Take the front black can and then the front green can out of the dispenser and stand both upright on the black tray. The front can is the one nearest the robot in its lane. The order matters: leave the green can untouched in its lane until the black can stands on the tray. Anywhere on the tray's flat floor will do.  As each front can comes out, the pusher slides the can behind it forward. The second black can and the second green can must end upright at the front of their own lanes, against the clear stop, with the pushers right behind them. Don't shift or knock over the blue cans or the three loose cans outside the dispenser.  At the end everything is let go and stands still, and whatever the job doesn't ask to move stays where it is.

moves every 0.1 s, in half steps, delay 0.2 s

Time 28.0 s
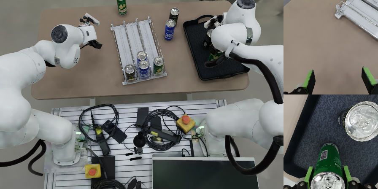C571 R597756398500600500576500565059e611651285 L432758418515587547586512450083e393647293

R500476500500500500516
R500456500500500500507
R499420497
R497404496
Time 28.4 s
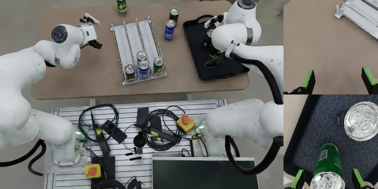C571 R598752398500600500576500565083e611651283 L432758418515587547586512450083e393647293

R497418496
R498440499
R498478499
R496492498
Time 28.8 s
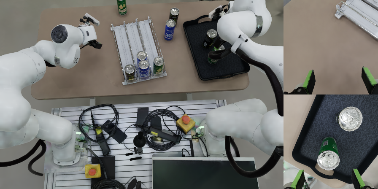C571 R598736398500600500576499565083e612653279 L432758418515587547586512450083e393647293

R496502498
hold
hold
hold
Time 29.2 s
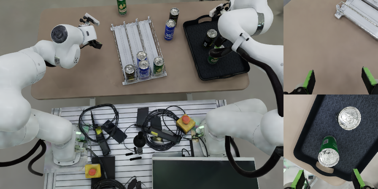C571 R598735397500600500576500565083e612653279 L432758418515587547586512450083e393647293

hold
hold
hold
hold
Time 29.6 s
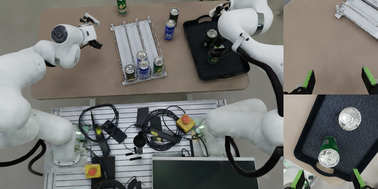C571 R597735397500600500576500565083e612653279 L432758418515587547586512450083e393647293

hold
hold
hold
hold
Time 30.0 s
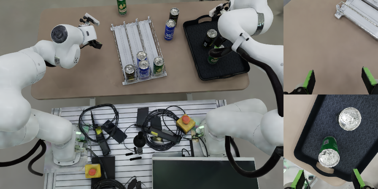C571 R597735398500600500576500565083e612653279 L432758418515587547586512450083e393647293

hold
hold
hold
hold
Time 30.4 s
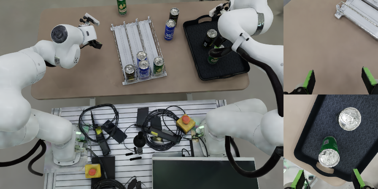C571 R597735398500600500576500565083e612653279 L432758418515587547586512450083e393647293

done
